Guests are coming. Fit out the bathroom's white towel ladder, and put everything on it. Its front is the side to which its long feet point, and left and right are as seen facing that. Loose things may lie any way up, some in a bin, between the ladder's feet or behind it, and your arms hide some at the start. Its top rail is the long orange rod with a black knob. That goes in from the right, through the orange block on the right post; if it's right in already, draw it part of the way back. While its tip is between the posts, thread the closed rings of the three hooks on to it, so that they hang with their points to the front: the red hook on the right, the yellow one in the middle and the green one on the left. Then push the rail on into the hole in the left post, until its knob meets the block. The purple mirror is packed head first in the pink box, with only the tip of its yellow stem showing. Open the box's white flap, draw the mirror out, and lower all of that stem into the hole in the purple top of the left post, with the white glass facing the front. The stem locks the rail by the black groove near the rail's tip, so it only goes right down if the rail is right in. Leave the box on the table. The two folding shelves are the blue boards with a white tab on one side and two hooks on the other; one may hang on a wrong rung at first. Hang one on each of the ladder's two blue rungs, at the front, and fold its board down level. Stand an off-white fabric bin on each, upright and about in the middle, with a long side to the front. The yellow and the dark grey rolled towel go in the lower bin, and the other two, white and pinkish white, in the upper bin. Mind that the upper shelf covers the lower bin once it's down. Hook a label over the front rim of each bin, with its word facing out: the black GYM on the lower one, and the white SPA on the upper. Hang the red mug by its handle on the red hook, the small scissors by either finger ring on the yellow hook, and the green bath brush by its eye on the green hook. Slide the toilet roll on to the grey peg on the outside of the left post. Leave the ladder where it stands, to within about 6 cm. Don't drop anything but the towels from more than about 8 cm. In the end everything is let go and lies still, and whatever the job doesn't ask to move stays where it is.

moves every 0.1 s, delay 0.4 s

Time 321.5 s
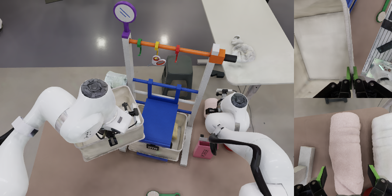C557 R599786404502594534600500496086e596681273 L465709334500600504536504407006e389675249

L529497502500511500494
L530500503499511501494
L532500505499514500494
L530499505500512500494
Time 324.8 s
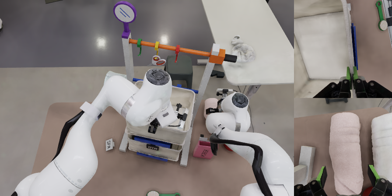C557 R599786403501594534600500496086e596681273 L507718350501600503475503403006e425684269

L500506500
L500508500
L500508500
L500500500
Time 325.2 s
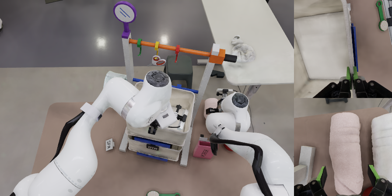C557 R599786403501594534600500496086e596681273 L507719350501600503475503403006e425684268

L500500500
hold
L500503501
L500502501
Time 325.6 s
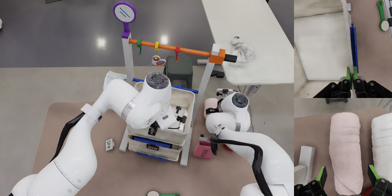C557 R599786403501594534600500496086e596681273 L507722350501600503475503403006e424683268

L500502501
R499513505 L500502501500500500523
R499527510500498500500 L500502501500500500523
R498534514 L500490500500500500522
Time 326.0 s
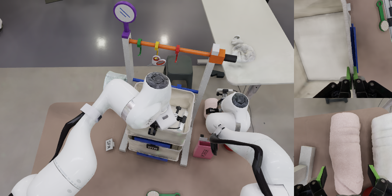C557 R599786403501594534600500496086e596681273 L507721350501600503475503403006e424683268

R497527512501498501500 L500480499500500500513
R497515507 L500479498
R499510505 L500485499
R500509504 L501488500
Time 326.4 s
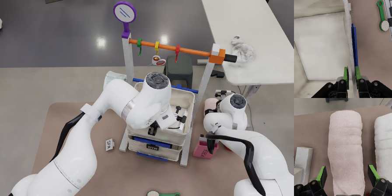C557 R599793405501594534600499497086e593683277 L507721350502600503475504403021e424683268

R499508504 L500487499
R500506503 L500489499
R500504503 L500492499
R500502503 L500495499
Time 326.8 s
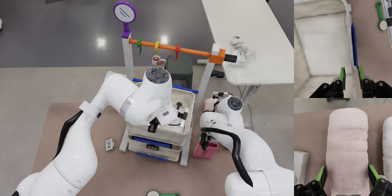C557 R598800408500594534600500499086e588686284 L507714350501600504475504403030e426685270

R500503503 L500498499
R500505503
R500507503
R500506503
